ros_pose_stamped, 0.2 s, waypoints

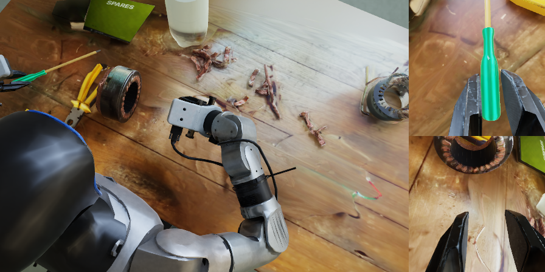R 269 5 117, 14 81 -57, 91 12 40, 32. L 179 387 69, 64 -27 -72, -60 -76 -25, 17. Camera 62 -157 769, 26 13 -96, 45 -89 0
right_pose: {position: {x: 0.2691, y: 0.0047, z: 0.1169}, orientation: {x: -0.513, y: -0.724, z: -0.417, w: 0.196}}
right_gripper: {position: 0.0318}
left_pose: {position: {x: 0.1793, y: 0.3870, z: 0.0692}, orientation: {x: 0.859, y: -0.349, z: 0.374, w: 0.007}}
left_gripper: {position: 0.0165}

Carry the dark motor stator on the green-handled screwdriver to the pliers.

right_pose: {position: {x: 0.2733, y: 0.0024, z: 0.1204}, orientation: {x: -0.518, y: -0.716, z: -0.426, w: 0.193}}
right_gripper: {position: 0.0325}
left_pose: {position: {x: 0.1777, y: 0.3906, z: 0.0467}, orientation: {x: 0.892, y: -0.284, z: 0.349, w: 0.041}}
left_gripper: {position: 0.0000}
